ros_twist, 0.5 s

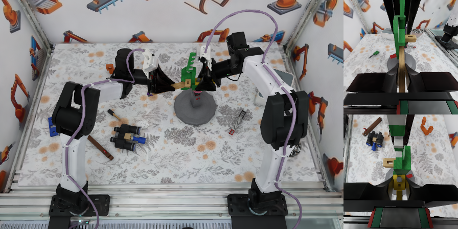R 405 -108 166, 7 85 -52, 100 -8 0, 34. L 413 -13 144, -8 -100 -4, -100 8 2, 16. Camera -177 -3 948, 50 -1 -87, 0 -100 1

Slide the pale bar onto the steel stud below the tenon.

right_twist: {linear: {x: 0.000, y: 0.000, z: 0.000}, angular: {x: 0.00, y: 0.00, z: 0.00}}
right_gripper: {position: 0.000}
left_twist: {linear: {x: -0.002, y: -0.001, z: -0.002}, angular: {x: -0.05, y: 0.00, z: -0.01}}
left_gripper: {position: 0.000}
